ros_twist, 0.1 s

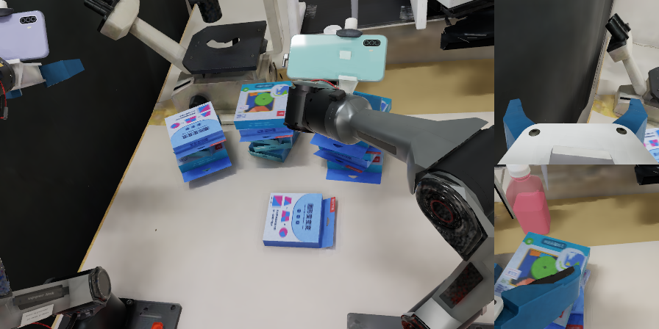R 399 -137 170, 79 -12 -60, -16 -99 -1, 128. L 351 410 321, 83 26 -49, 32 -95 4, 128. Camera -256 -188 761, 62 26 -74, 16 -97 -21

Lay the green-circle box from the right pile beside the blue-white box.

right_twist: {linear: {x: 0.094, y: -0.062, z: -0.063}, angular: {x: 0.12, y: 0.22, z: -0.54}}
right_gripper: {position: 0.128}
left_twist: {linear: {x: 0.000, y: 0.000, z: 0.000}, angular: {x: 0.00, y: 0.00, z: 0.00}}
left_gripper: {position: 0.128}
